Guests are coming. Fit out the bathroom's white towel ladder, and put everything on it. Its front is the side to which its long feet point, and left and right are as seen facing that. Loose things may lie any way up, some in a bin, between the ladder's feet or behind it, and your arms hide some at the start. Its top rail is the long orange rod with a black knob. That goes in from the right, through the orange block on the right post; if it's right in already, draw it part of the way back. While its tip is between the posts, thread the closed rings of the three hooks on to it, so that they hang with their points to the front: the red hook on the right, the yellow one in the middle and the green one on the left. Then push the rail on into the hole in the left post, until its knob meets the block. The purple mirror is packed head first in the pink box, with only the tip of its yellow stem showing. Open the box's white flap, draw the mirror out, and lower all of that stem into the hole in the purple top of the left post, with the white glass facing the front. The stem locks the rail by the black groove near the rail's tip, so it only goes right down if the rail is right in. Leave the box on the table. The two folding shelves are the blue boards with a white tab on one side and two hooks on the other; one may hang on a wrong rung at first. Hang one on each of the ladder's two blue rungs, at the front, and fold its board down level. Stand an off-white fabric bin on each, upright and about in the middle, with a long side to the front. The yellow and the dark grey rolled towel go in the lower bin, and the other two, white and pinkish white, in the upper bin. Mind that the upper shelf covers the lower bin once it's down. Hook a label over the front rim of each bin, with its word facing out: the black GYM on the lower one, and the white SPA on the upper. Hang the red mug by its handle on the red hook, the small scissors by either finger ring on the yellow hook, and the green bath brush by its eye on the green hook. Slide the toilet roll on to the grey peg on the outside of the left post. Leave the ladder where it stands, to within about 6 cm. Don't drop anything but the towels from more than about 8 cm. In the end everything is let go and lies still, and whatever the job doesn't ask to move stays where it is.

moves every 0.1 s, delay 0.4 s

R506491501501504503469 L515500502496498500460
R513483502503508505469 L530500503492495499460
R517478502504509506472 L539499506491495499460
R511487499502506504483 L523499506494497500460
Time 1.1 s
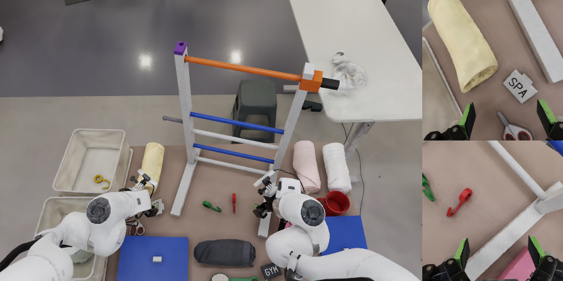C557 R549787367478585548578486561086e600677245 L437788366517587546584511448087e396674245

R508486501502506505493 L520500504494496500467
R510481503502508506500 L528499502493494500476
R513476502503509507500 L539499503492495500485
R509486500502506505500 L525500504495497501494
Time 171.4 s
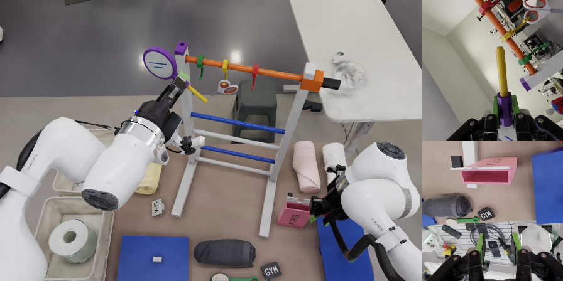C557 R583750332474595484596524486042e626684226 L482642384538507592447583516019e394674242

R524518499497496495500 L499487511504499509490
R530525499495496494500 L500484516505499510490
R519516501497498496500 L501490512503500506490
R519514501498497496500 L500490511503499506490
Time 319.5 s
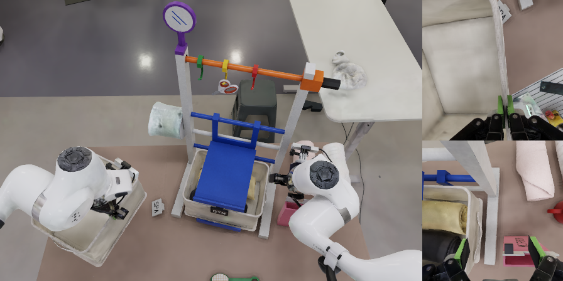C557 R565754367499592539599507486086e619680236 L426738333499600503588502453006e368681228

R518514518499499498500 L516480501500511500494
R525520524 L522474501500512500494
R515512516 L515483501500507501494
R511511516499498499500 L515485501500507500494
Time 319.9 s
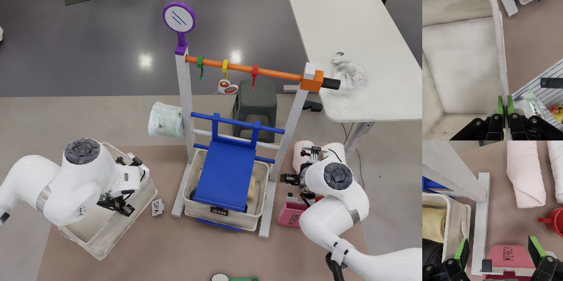C557 R575760371498591540599508488086e620680237 L433730333499600504580503440006e370679232

R515514520498498498500 L518482500500510500494
R519520528498498498500 L523476500500512500494
R510513520 L516484501500508501494
R509511518499498500500 L516488501500507500494
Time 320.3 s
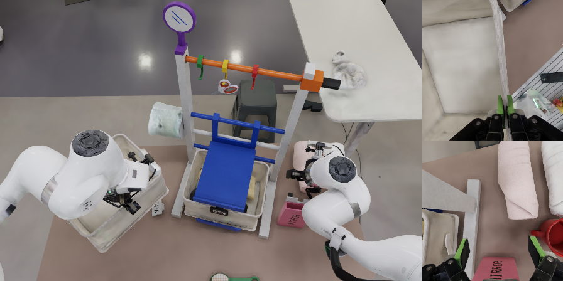C557 R582767378499592540599506489086e616678244 L440722334500600504571503430006e373678236

R514514521499498499500 L520488499500510500494
R518521528498498498500 L526484499500512500494
R509514520 L518489500499508501494
R509511519 L517492501499507500494
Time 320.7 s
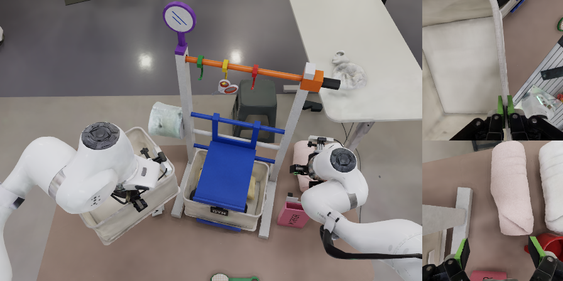C557 R588773387500593538600503491086e611678254 L447715334500600504560504420006e377676240

R514514521499498499500 L522492501499510500494
R518522528498497498500 L530491501500512500494
R508515521 L521494501500508501494
R502503509 L522495501500509501494
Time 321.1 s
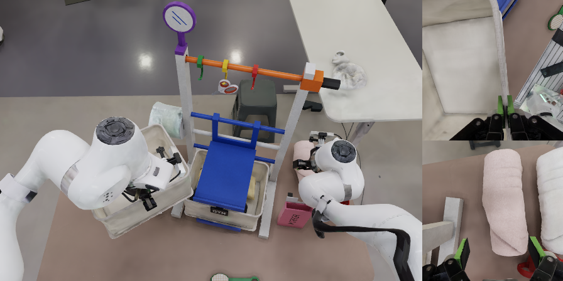C557 R593780395501593536600501493086e605678263 L455711334500600504550504413006e382675244

R501497499 L528494500499513500494
R500499498 L532495501499512500494
L531498503499512501494
L531497503500514500494
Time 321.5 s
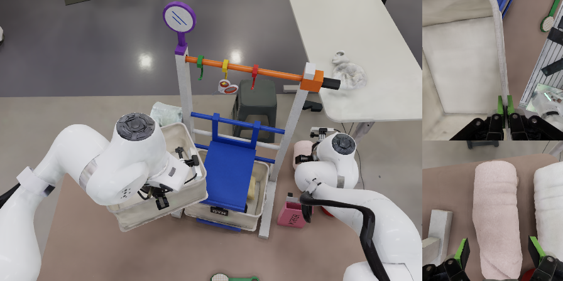C557 R599786404502594534600500496086e596681273 L465709334500600504536504407006e389675249

L529497502500511500494
L530500503499511501494
L532500505499514500494
L530499505500512500494
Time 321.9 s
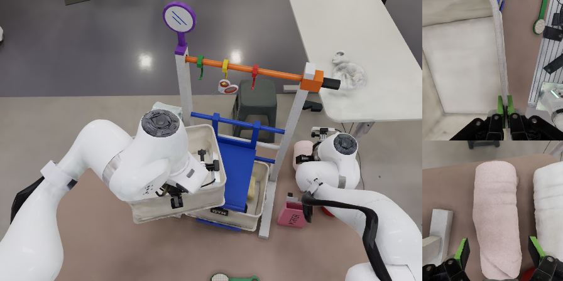C557 R599786403501594534600500496086e596681273 L477708335500600503517503401006e397675253

L528502507500512500494
L529503509500514500494
L527503509500511500494
L521505512501508500494
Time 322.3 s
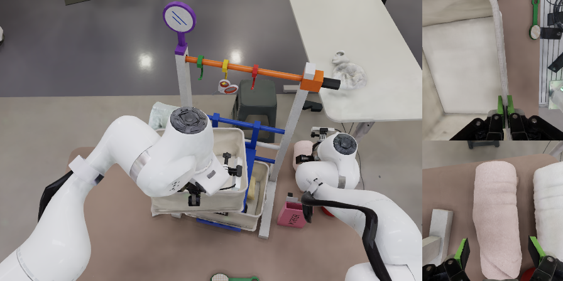C557 R599786403501594534600500496086e596681273 L490709336500600502499502400006e408677258

L513504513500506500494
L511504514500504499494
L511505511500503500494
L508503508
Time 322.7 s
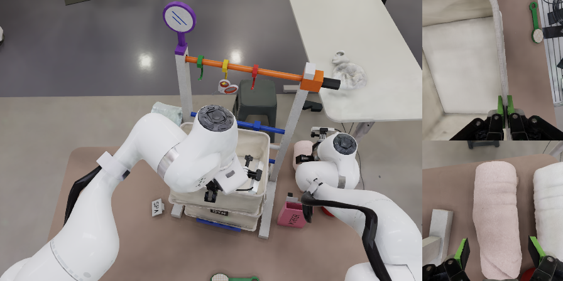C557 R599786403501594534600500496086e596681273 L500711340500600503483503401006e417680263

L503501508
L502502508
L503502507
L504502506
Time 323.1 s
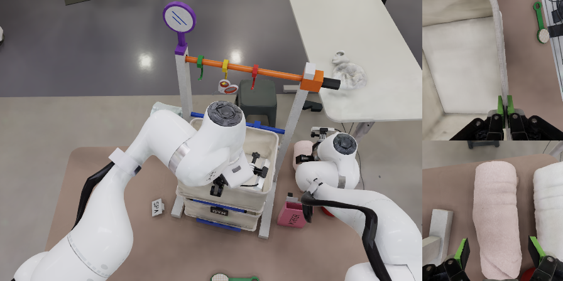C557 R599786403501594534600500496086e596681273 L505713345500600503476503403006e423683267

L503502506
L503502506
L503501504
L502500501
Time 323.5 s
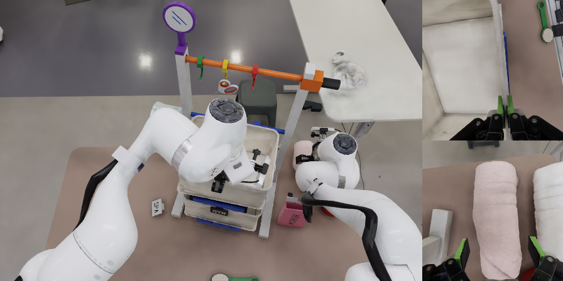C557 R599786403501594534600500496086e596681273 L506714348500600503476503403006e425684268

hold
hold
hold
hold
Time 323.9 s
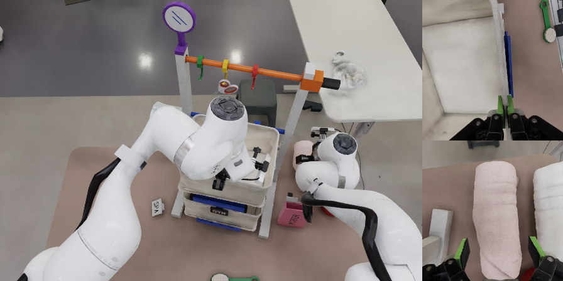C557 R599786403501594534600500496086e596681273 L506716350500600503476503403006e426685270

hold
L501502500
L502505500500501499494
L501508500
L501508500
L500505499
L501505500
L500506500
L499506500
